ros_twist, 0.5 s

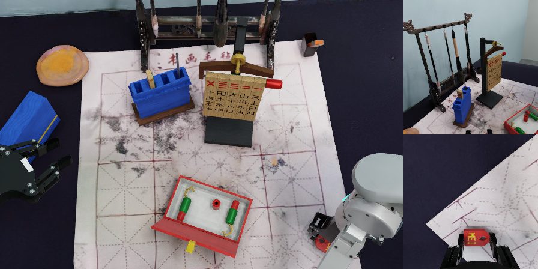R 306 -173 21, 0 0 -100, 60 80 0, 39. L 423 244 197, 56 -78 -26, -81 -58 0, 26. Camera 164 52 808, 41 -3 -91, -6 -100 0

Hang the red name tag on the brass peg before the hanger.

right_twist: {linear: {x: -0.002, y: 0.002, z: 0.001}, angular: {x: 0.00, y: -0.01, z: -0.26}}
right_gripper: {position: 0.000}
left_twist: {linear: {x: 0.000, y: 0.000, z: 0.000}, angular: {x: 0.00, y: 0.00, z: 0.00}}
left_gripper: {position: 0.026}
